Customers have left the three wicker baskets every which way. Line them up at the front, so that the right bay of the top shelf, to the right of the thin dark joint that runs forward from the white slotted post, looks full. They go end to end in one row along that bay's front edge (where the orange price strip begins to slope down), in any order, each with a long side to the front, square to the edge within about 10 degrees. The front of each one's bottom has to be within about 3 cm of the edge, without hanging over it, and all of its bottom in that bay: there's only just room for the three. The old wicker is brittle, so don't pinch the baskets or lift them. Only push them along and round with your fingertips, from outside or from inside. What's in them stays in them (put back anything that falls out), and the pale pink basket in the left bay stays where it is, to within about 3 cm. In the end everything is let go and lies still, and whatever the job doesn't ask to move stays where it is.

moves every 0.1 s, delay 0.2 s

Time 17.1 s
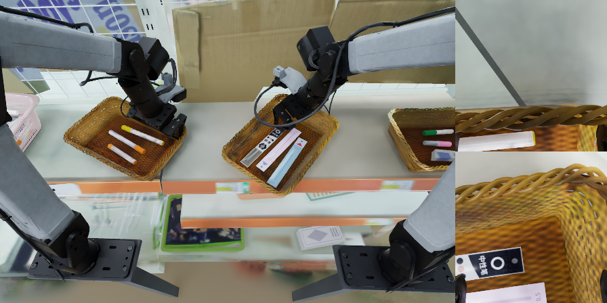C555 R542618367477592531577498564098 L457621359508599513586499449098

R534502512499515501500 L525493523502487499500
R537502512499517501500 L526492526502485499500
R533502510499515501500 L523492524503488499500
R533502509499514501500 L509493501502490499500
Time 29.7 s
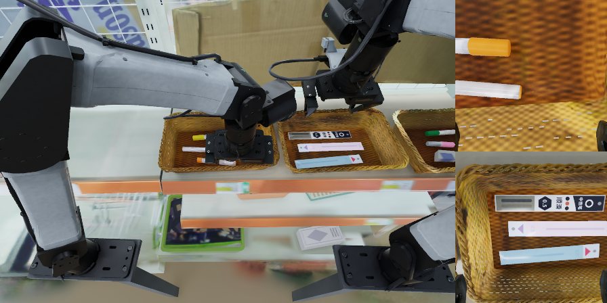C555 R556594347500598519600500504098 L505619331500598518600500497098

R498481485503501501500 L498504494
R498483486503501501500 L498504494
R499485486 L499504494
R499487486 L499505494
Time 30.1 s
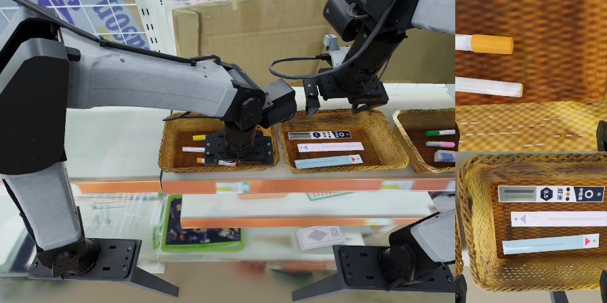C555 R556591344499598518600500504098 L505618330500598519600500498098

R499487487 L499505494
R499486487 L498505493
R499488489 L498505494
R499490491 L499505495
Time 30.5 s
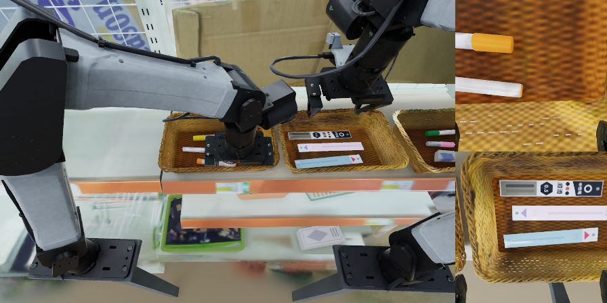C555 R556589341499598518600500504098 L505618329500598519600500499098

R500492492 L499505495
R500493492 L499505495
R500493492 L498505496
R500494495 L498504497
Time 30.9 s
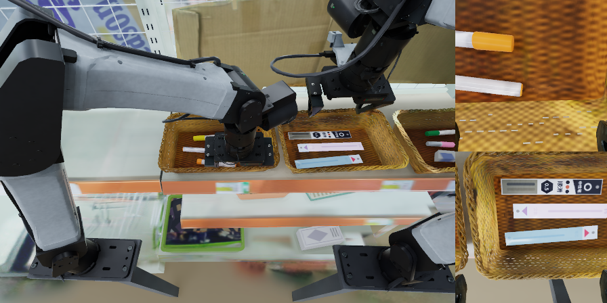C555 R556588340499598519600500504098 L505618329500598519600500499098

R501497497 L499503499
L500503499
L500503499
L499503499
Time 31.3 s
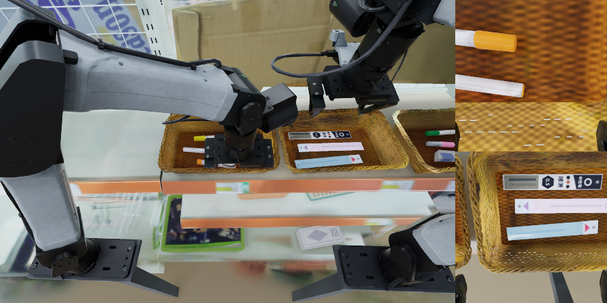C555 R555586338498598519600501503098 L505619328499598519600501499098

L500502499
L499502499
L500502499
L500502499
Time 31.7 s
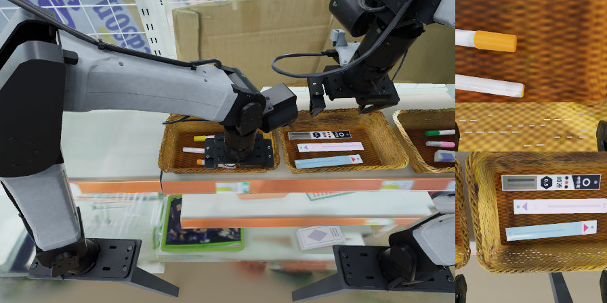C555 R555586338499598520600500503098 L505619328499598519600501499098

L500502500
L500502499
hold
L500502500
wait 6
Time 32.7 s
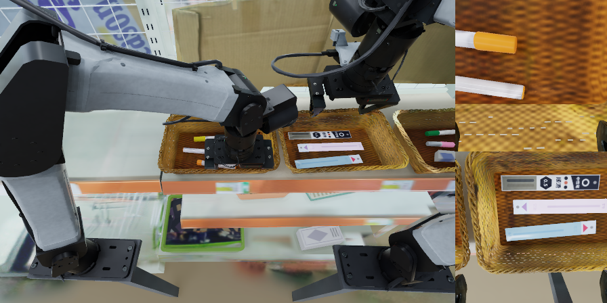C555 R556586338499598520600500503098 L505619328499598519600501500098

hold
L500497511
L500494523
L502473528
L503451531
L504434522503502496500
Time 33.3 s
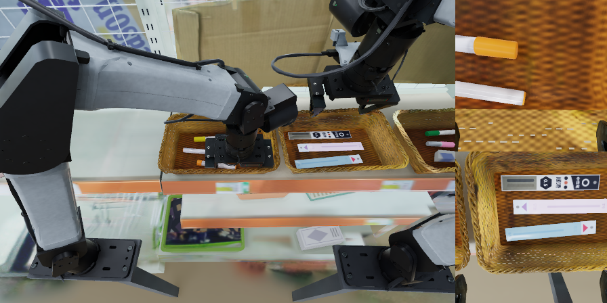C555 R556586338499598520600500503098 L504619330497599517600503500098

L504430513504503495500
L497430505503503495500
L495425504504502494500
L497441506505501493500
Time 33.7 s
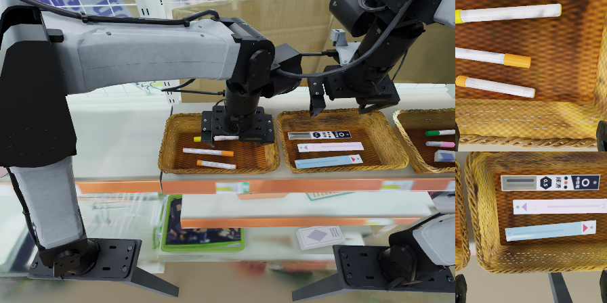C555 R556586338499598520600500503098 L503603334493599515600507500098

L501460508506501491500
L500477506505501493500
L499483505504501495500
L497483504503501496500
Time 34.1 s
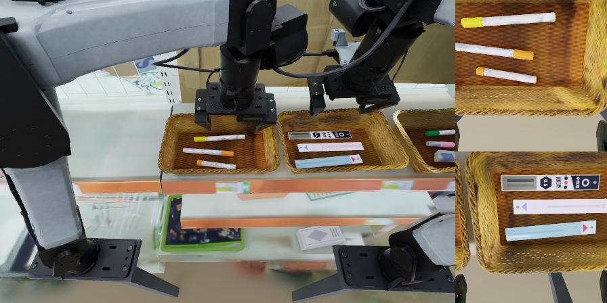C555 R556586338499598520600500503098 L502591334495599515600505500098

L497483504503501496500
L498484504503501496500
L500488503503501497500
L501493501
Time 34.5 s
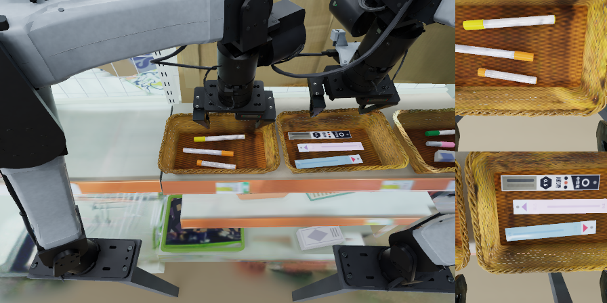C555 R556586338499598520600500503098 L502589334497599516600504499098

L501497501
hold
hold
hold
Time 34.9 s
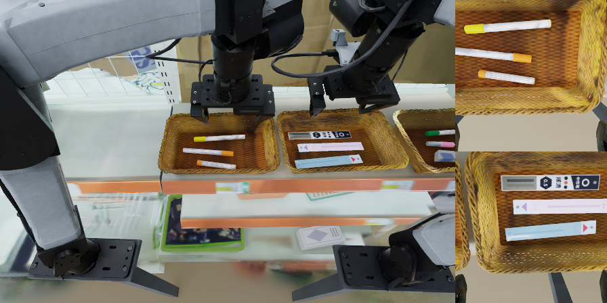C555 R556586338499598520600500503098 L502587335499598518600501499098

hold
hold
hold
hold
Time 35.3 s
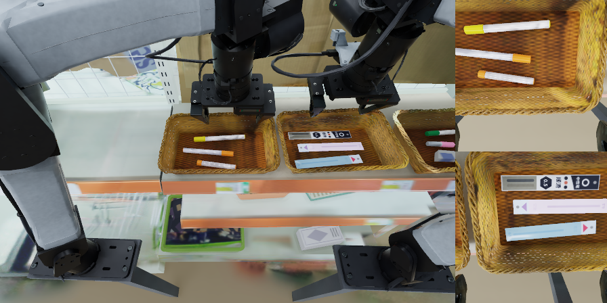C555 R556586338499598520600500503098 L502586335499598518600501499098

hold
hold
hold
hold
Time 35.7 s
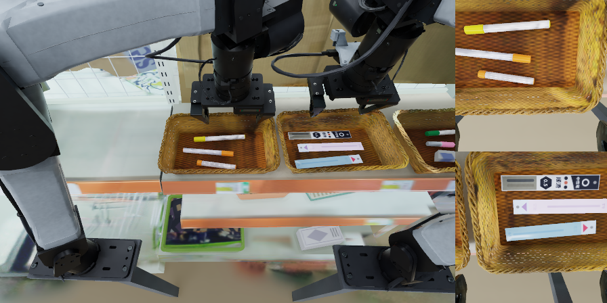C555 R556586338499598520600500503098 L502586335499598518600501499098

hold
hold
hold
hold
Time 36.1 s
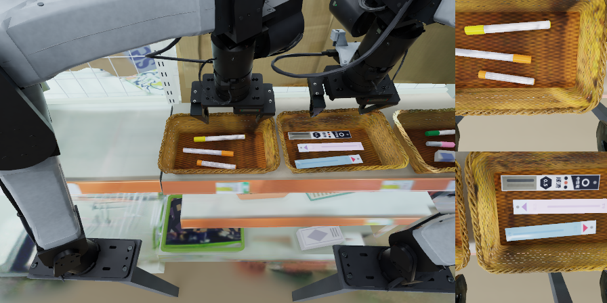C555 R556586338499598520600500503098 L502586335499598518600501499098

done
